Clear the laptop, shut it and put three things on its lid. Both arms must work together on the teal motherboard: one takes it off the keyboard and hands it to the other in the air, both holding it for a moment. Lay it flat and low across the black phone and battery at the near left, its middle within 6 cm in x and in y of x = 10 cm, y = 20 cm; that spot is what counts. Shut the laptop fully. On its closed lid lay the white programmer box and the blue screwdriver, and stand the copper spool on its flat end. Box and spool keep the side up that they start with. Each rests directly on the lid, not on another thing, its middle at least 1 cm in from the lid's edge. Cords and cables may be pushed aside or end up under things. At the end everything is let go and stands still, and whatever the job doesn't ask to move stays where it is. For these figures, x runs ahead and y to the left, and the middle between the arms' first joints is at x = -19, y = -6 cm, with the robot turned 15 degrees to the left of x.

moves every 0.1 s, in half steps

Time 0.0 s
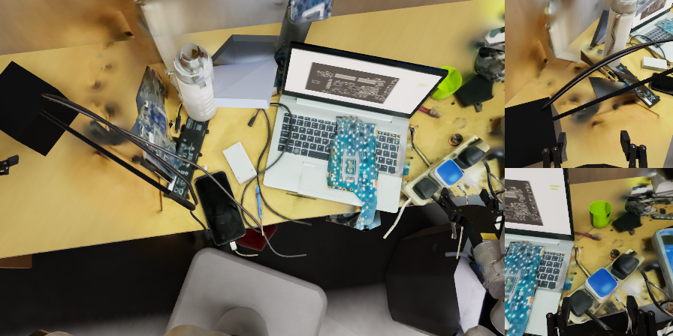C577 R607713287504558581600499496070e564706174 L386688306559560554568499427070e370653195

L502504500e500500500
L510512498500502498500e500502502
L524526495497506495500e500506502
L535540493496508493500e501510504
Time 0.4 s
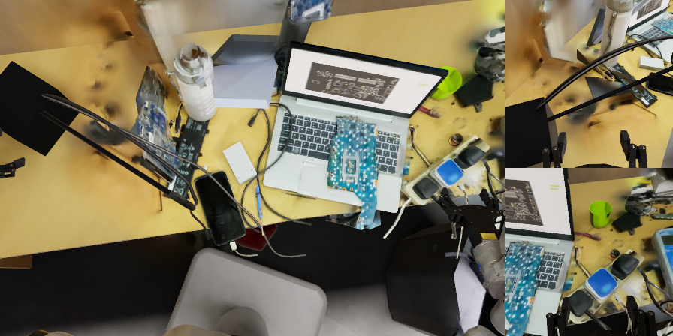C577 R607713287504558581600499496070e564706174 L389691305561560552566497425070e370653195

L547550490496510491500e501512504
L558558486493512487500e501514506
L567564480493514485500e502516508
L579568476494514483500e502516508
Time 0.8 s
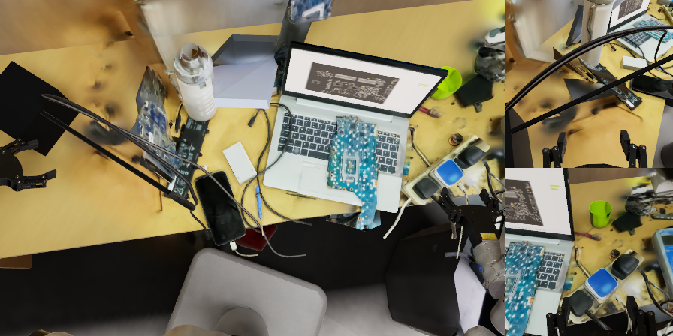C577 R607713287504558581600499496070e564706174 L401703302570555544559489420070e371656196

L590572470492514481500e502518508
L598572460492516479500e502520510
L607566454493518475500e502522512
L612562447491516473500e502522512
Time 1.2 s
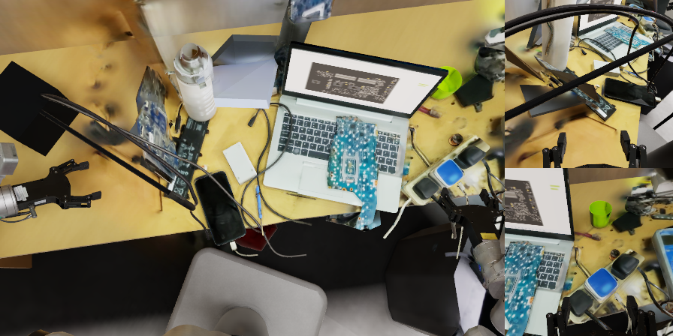C577 R607713287504558581600499496070e564706174 L421717294583545534547476415070e371660198

L617556442491516473500e502522512
L619548435490516471500e502522512
L618540429490514469500e504522511
L615530424490512469500e504522511
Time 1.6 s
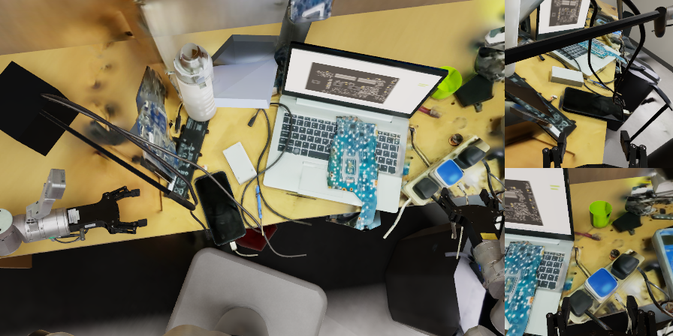C577 R607713287504558581600499496070e564706174 L441726283592531524534464413070e372664200

L612520420488510470500e504520511
L608510417488510472500e504518511
L601502416488510472500e504518511
L594494418486508472500e505518513
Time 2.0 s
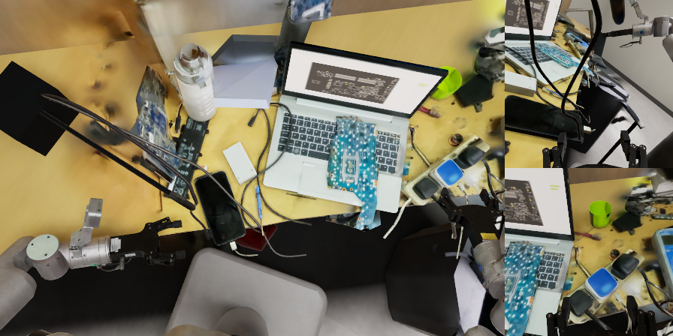C577 R607713287504558581600499496070e564706174 L465728264598511515519450415070e373668202

L584490422487506474500e504516511
L574484424487504474500e504516511
L565480430485502477500e504514511
L556480434486502480500e502510510
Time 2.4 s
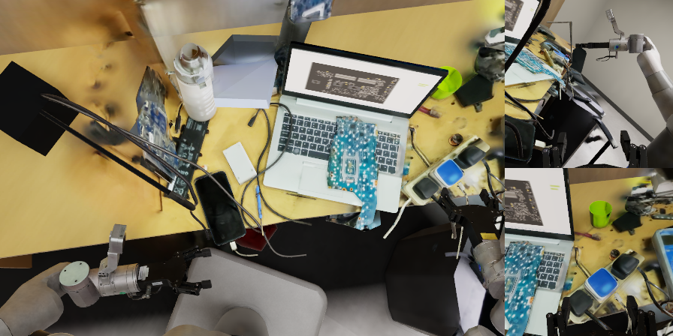C577 R607713287504558581600499496070e564706174 L479725250599495513508440420070e374671204

L547480441486502482500e502510510
L539480449489502486500e502510510
L530482457491502487500e502506508
L524484467492502489500e501506506
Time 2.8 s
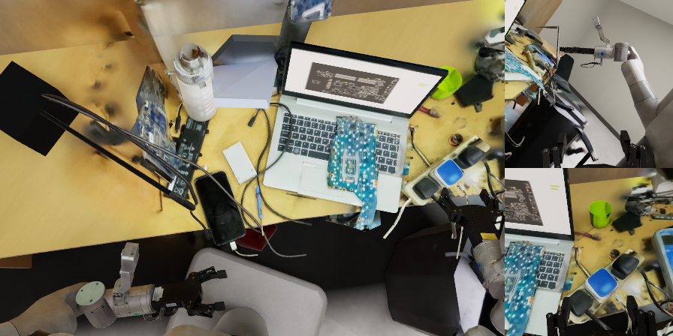C577 R607713287504558581600499496070e564706174 L487722240598486513501434425070e374673206

L516488476493500493500e501504504
L510492488e500500502
L505496493e500500502
hold
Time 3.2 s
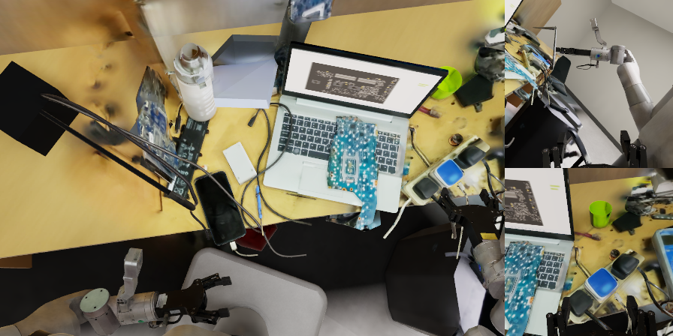C577 R607713287504558581600499496070e564706173 L488720238598485514500432427070e374674206

hold
hold
hold
R492504500495486495482
R484506499488472492482
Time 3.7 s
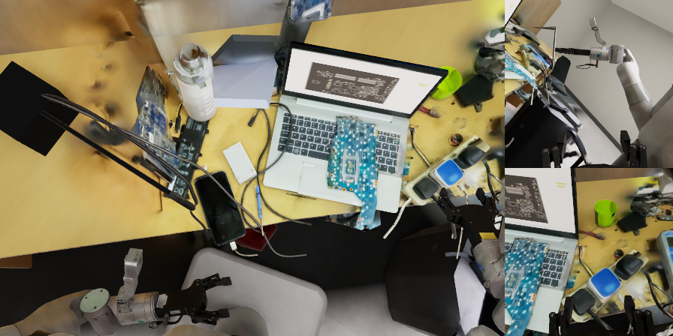C577 R605713287500560580600497503060e568705173 L488720237598485514500432427070e374673206

R485508499485466489487
R490506500485466487500
R487508498485466487500
R487506498485466487500
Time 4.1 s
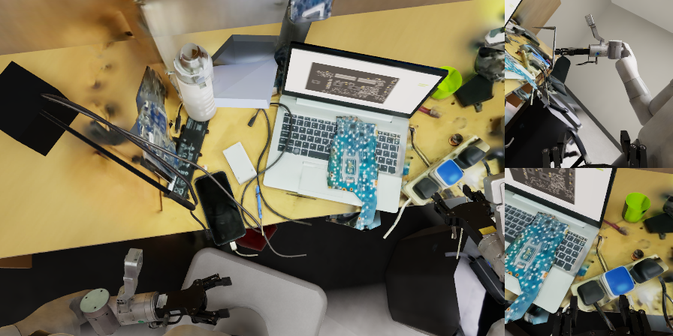C577 R601715287485569571596491528052e583698172 L488720237598485514500432427070e374673206

R487506498485468489500
R490504500485468489500e578440504
R488504500485466489500e581432506
R495506497485466485500
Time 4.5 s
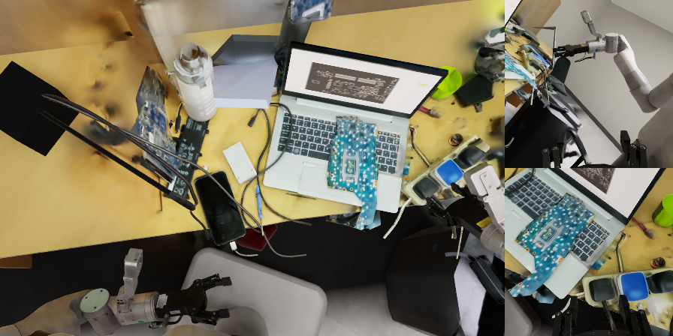C577 R597717286474577559585489552052e597687174 L488720237598485514500432427070e374673206

R491506498487466486500
R492504502487468486500
R490504502485468487500e552436534
R491500504487466488500e548434537
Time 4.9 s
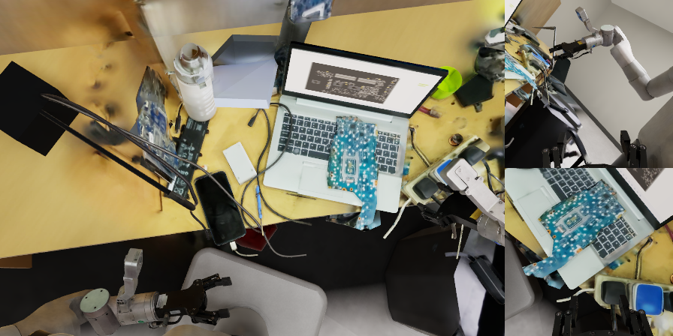C577 R592719286467584543568490572052e605678180 L488720237598485514500432427070e374673206

R500500500487468486500
R493500504487468488500
R487500507487466488500
R487500507489466488500e530432549
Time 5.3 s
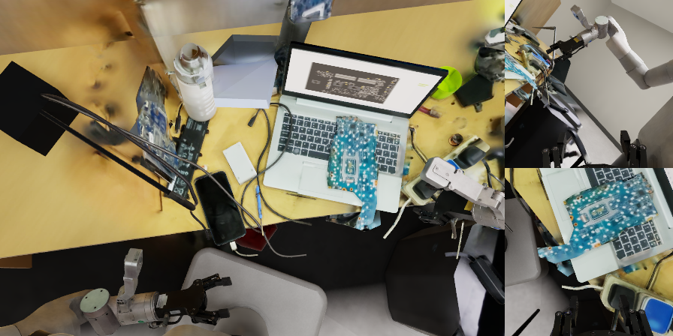C577 R589721285465590525547494588052e610669190 L488720237598485514500432427070e374673206

R495498505489468486500
R497498505489468486500
R491498508489466488500
R491498508491466487500
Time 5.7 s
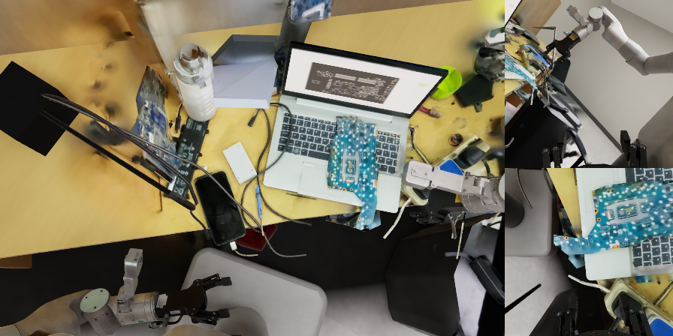C577 R586723284468594508524500597052e614657199 L488720237598485514500432427070e374673206

R490496510500466488500
R487498509504464489500
R484506503504464491500
R482510504504464491500
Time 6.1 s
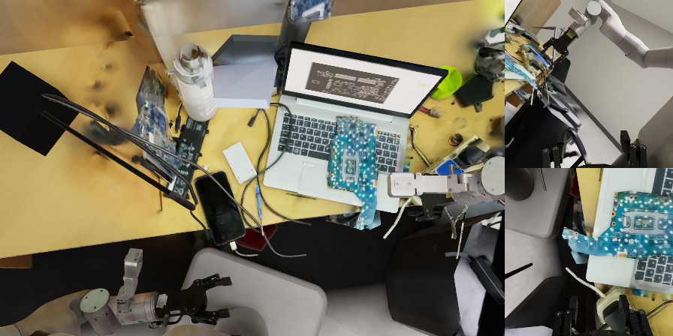C577 R584724285474597503499497600052e613651205 L488720237598485514500432427070e374673206

R480510502505464493500e497478523
R478510500505462493500e497476523
R484508501504462491500
R482508504504462491500
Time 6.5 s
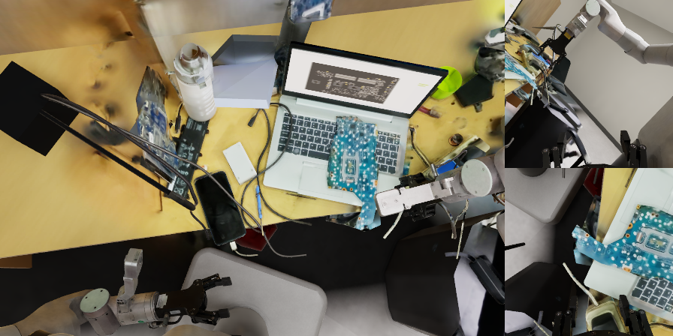C577 R580727285479598499471495596052e613648210 L488720237598485514500432427070e374673206

R480512500504462491500
R478512500505462493500e495476524
R478514500505464493500e493470526
R484508503504464491500
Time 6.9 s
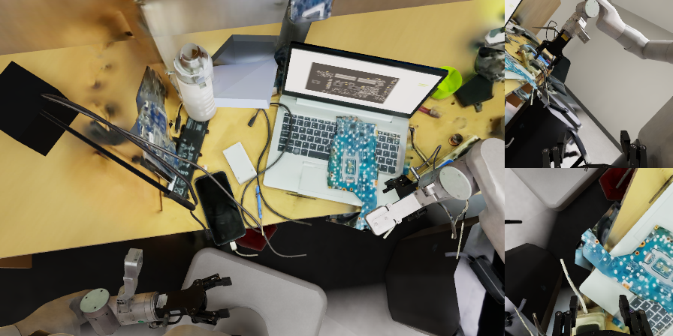C577 R577730285485599498447494585052e611646214 L488720237598485514500432427070e374673206

R482508502504462491500
R480512500504462491500
R478514500505462493500e491478524
R478514500505462493500e489472527
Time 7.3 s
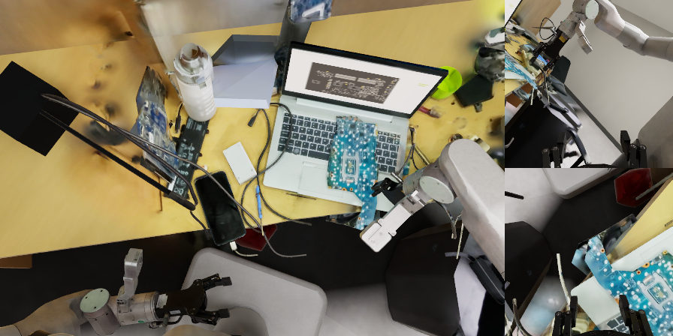C577 R573733285492600498426495567052e610644218 L488720237598485514500432427070e374673206

R486508501504466491500
R484506501503472493500
R486508501501476494500
R490504500502486498500e493480514
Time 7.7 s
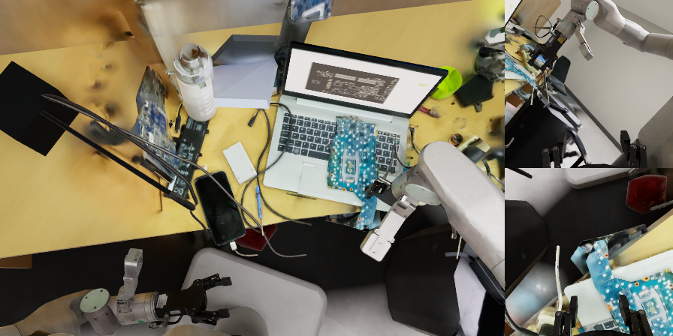C577 R570735285496600499415498552052e608642221 L488720237598485514500432427070e374673206

R490504500502488498500e495476513
R496502501503484495500
R490504500503480495500
R489506498501480496500
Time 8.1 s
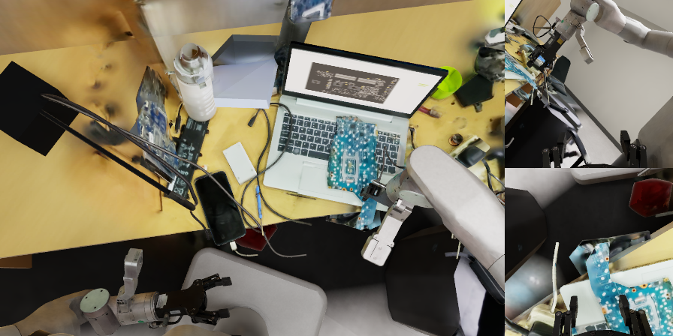C577 R569735285500600500409499542052e607639222 L488720237598485514500432427070e374673206

R492504500500488498500
R496502501e495490507
hold
hold
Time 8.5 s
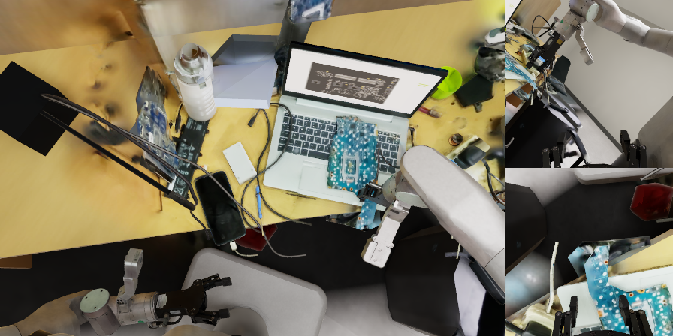C577 R568736285500600500408500538052e606638224 L488720237598485514499432427070e374673206

hold
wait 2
R498518498
R497532496
R499534494
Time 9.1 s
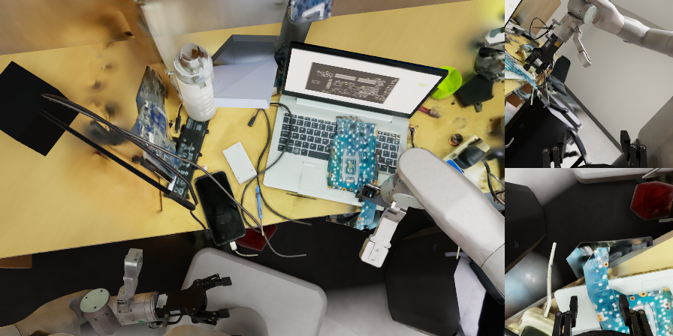C577 R568739285500600500408500539052e606640224 L488720237598485514499432427070e374673206

R499528496
R500524498
R499520496
R499518496
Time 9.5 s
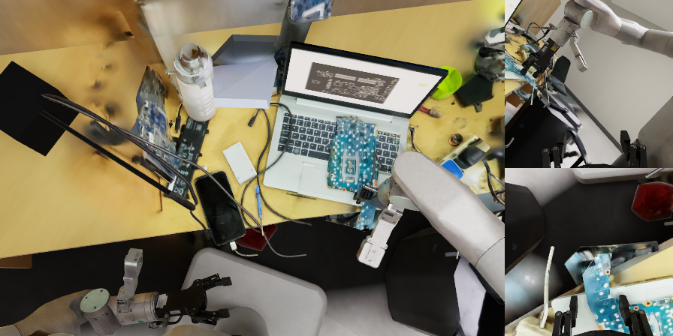C577 R568743285500600500408500539052e605641225 L488720237598485514499432427070e374673206

R500516498
R502512498
R502512498
R502514500
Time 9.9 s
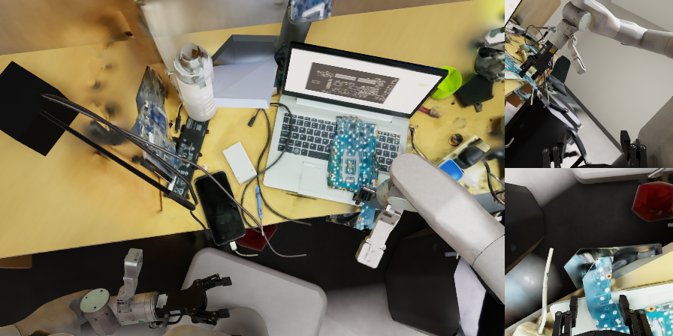C577 R568746285500600500408500539052e605643226 L488720237598485514499432427070e374673206

R500512498
R500506498500500500460
R500502498500500500460
R500502498500500500460
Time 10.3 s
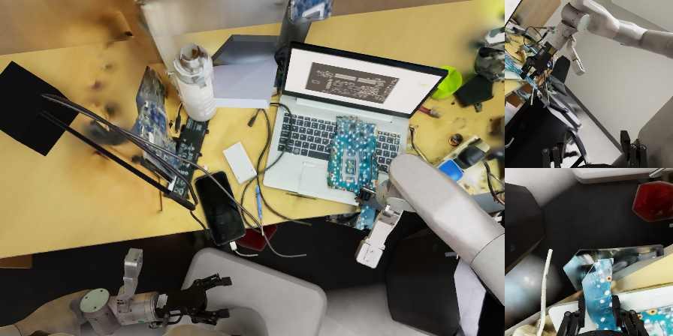C577 R568747285500600500408500539032e605643226 L488720237598485514499432427070e374673206

R500502498500500500468
R500502498500500500468
R500502498500500500468
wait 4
R498478490
R494454481
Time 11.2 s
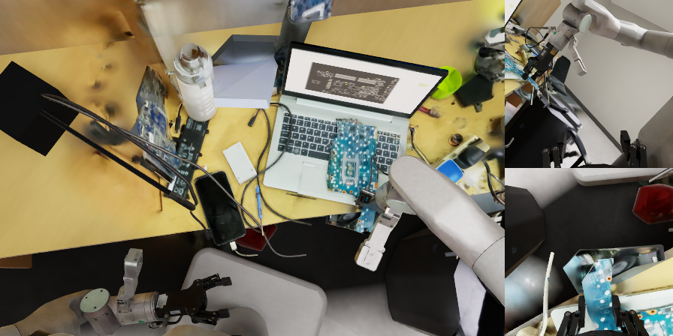C577 R567745282500600499408500539032e605642225 L488720237598485514499432427070e374673206

R487438488502514500490
R479434496502530500490
R469438500502534500490
R466440503504534499490
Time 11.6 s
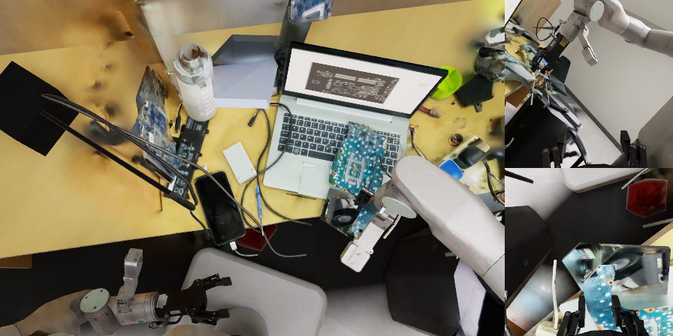C577 R563734280500600499418501558032e607638223 L488720237598485514499432427070e374673206

R467454507502536502490e494466509
R470466512503536504490e491466514
R480476514502534502490
R482482512502534502490
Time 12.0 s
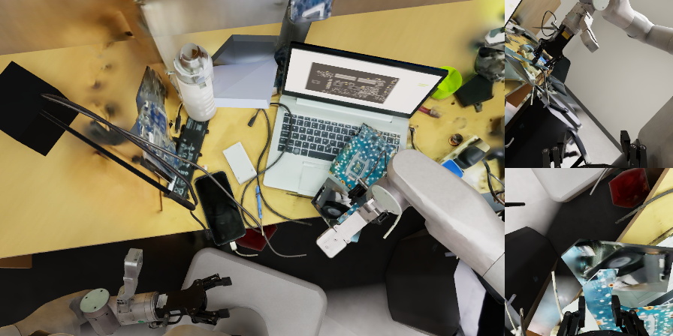C577 R558729281498600500437499578032e606634224 L488720237598485514499432427070e374673206

R484484509500534502490
R479486508501534504490e492484510
R480488510501536504490e492482510
R484488511500536502490
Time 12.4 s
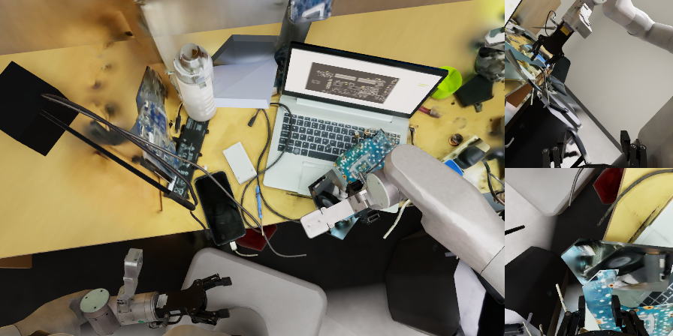C577 R554727282496600500460499592032e605632226 L488720237598485514499432427070e374673206

R480488514503534504490
R477488515503534504490
R476490511501536504490
R476490511501536504490e492498510
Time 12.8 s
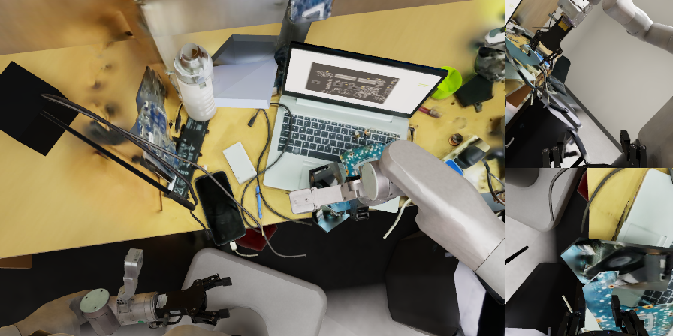C577 R550726284494600502487497599032e604634227 L488720237598485514499432427070e374673206

R476490511501534506490e492498510
R478490511501534504490
R478490511499536504490
R473492509499536504490
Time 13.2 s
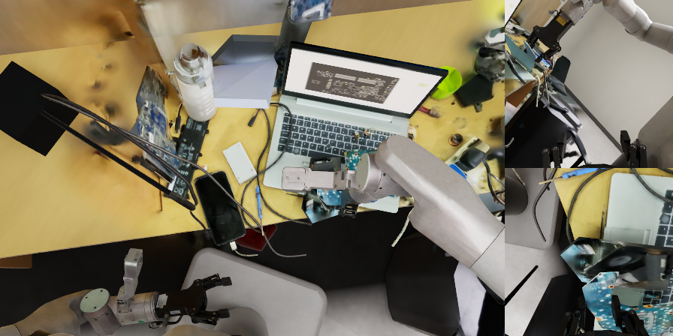C577 R546724286492600504514498599032e603635228 L488720237598485514499432427070e374673206

R476492511501536504490
R476492511501534506490
R475492509499534506490
R475494507499536506490
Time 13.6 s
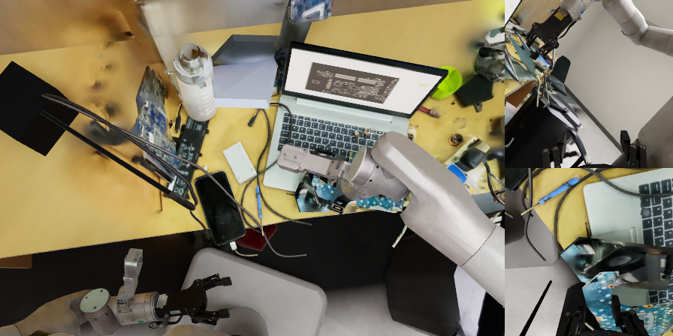C577 R542723288491599506540498592032e602640229 L488720237598485514499432427070e374673206

R475494509501536506490
R475494509499536506490
R483486516500538502490e484438520
R486482521503540504490e487460515
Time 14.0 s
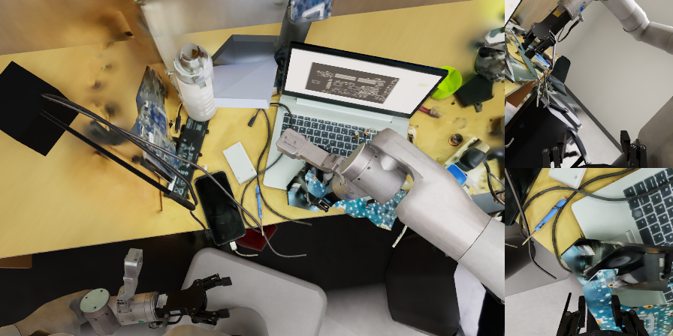C577 R537723288488599507561502579032e600637231 L488720237598485514499432427070e374673206

R484482524506540507490
R482484522506538511490
R479488517505534515490e505482495
R478488515506534517490e503464495
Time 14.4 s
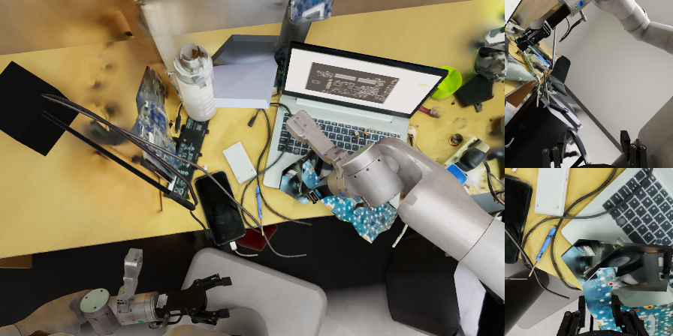C577 R533721291482597514580506559032e601636231 L488720237598485514499432427070e374673206

R488482521507534513490
R489484518507532513490
R485486517507532515490
R483488516505534515490
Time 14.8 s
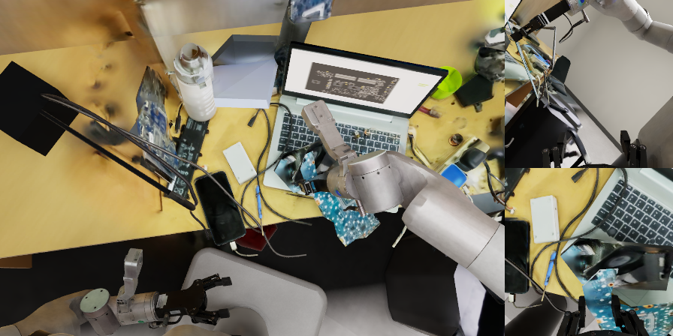C577 R531719294478595522590512541032e602634229 L488720237598485514499432427070e374673206

R481488516506532511490
R481486516508526509490
R480488512506518507490
R485492507503510505490
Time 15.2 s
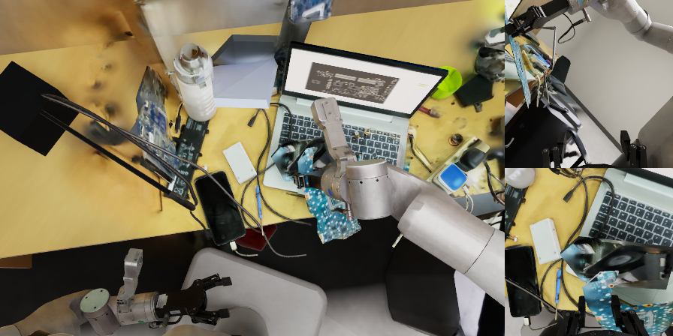C577 R528718297477592530596517522032e602635229 L488720237598485514499432427070e374673206

R487492507503510505490e502520498
R487490509505512505490e502526498
R486492509503514505490
R485494507503514505490
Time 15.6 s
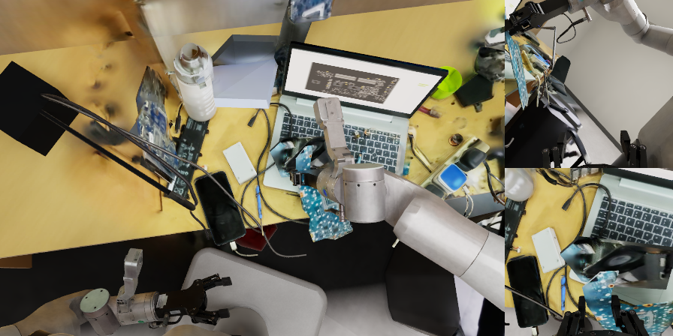C577 R526717298477591534597519514032e602639229 L488720237598485514499432427070e374673206

R486490509505512505490
R489492506503508504490e500526498
R493494504e500524498
R492498502
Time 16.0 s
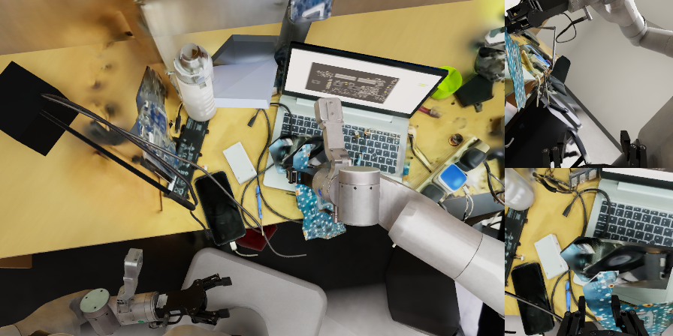C577 R525717299478590536597520509032e602642229 L488720237598485514499432427070e374673206

R496496503
R499492504
R499492504
R499494504
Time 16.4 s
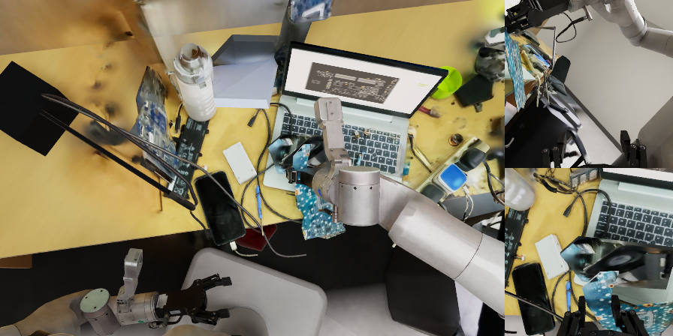C577 R524716299478590537597520509032e602642229 L488720237598485514499432427070e374673206

R498496502
hold
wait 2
R504490491500496502490
R508482480499492504490
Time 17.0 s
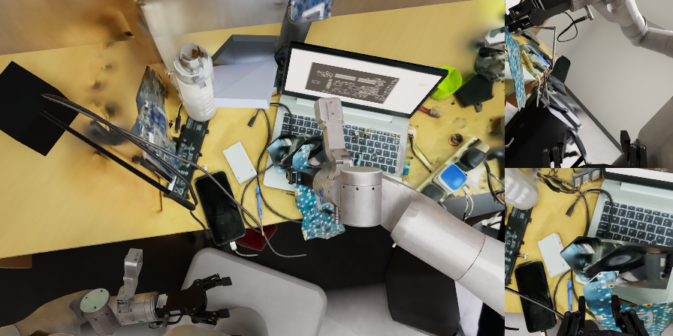C577 R524715298476590536597522512032e603642227 L488720237598485514499432427070e374673206

R513476475499490506490
R515472473499490506490e525506462
R515472474501492504490e523508465
R513478475499492504490
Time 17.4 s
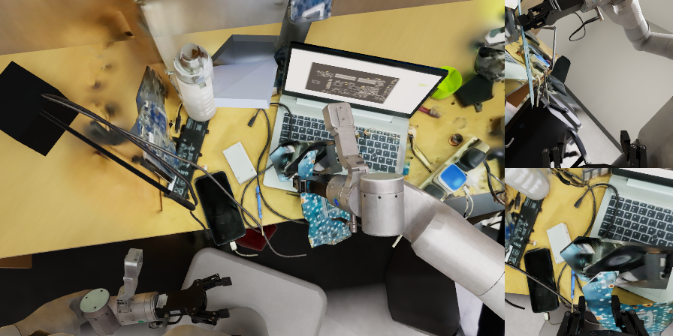C577 R526710293470589534595525517032e607642222 L488720237598485514499432427070e374673206

R507490484
R505496497
hold
hold
L505506503e505508495
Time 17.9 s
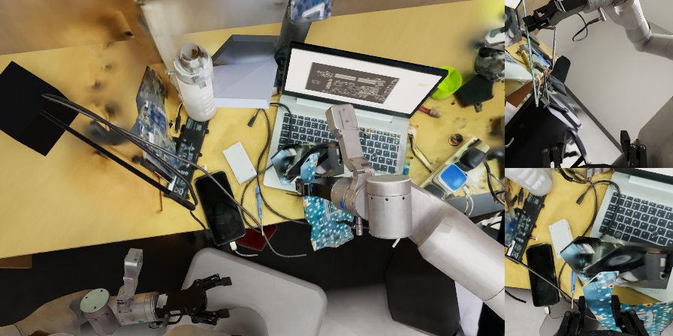C577 R527708291469589533595526519032e609641220 L488720237598485514499432427070e375674206

L522520510499498504500e517524484
L547536519500496508500e534546469
L571548530500494510500e555568458
L591558545499492515500e577582456
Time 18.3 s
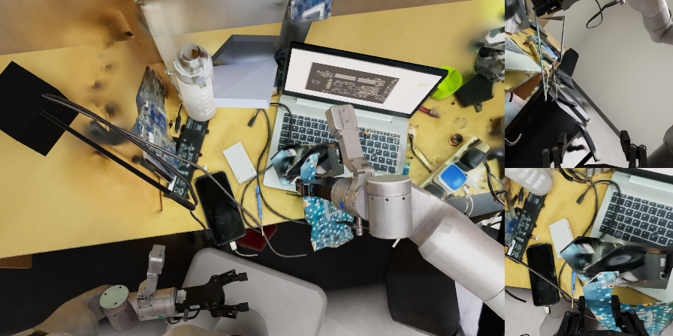C577 R527708291469589533595526520032e609641219 L500729241599493515506431427070e383684200

L608562558497490517500e596590458
L620558568498490519500e613590465
L625548573498490519500e625584475
L623536575500488518500e628570486
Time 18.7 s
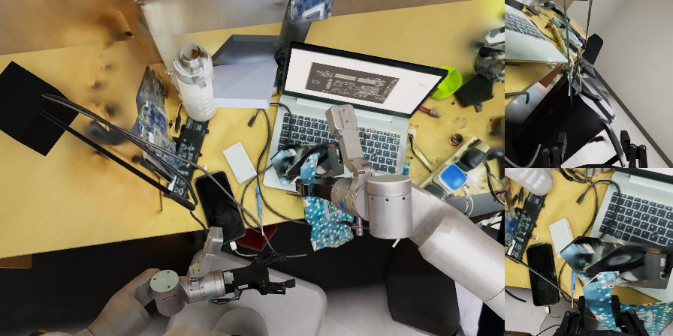C577 R527708291469589533595526520032e609641219 L523743252597509520521432429070e404700194

L614524569498490519500e624556495
L597512558497492515500e610540500
L575502548498492511500e586526503
L545500530499494506500e554514503
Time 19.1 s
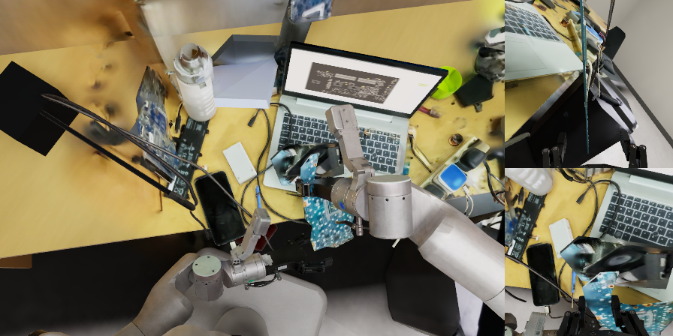C577 R527708291469589533595526520032e609641219 L541746262595520525532435432070e424708193

L519496512e523506502
L505500503
hold
hold
hold
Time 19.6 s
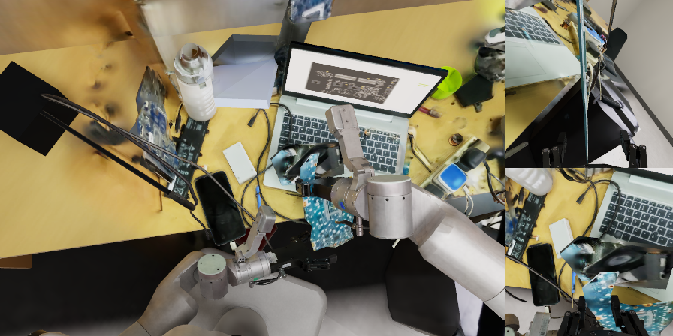C577 R527708291469589533595526520032e609641219 L542745263594521526533435432070e426708193

L500502500498500500460
L500502500498500500460
L500500502500500500460
L500500500500500500461
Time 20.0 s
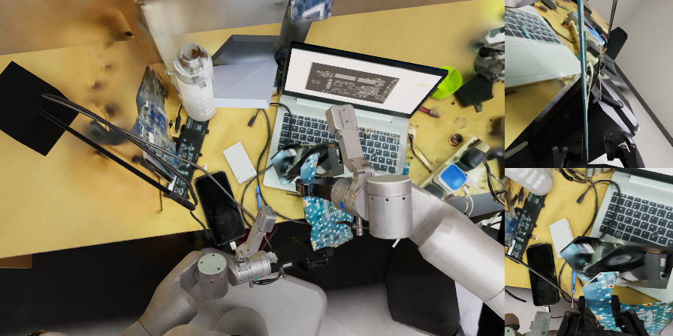C577 R527708291469589533594526520032e609641219 L542746263594521526533435432020e426708193

L500500500500500500472
L500500500500500498489
hold
L502498498500502500495
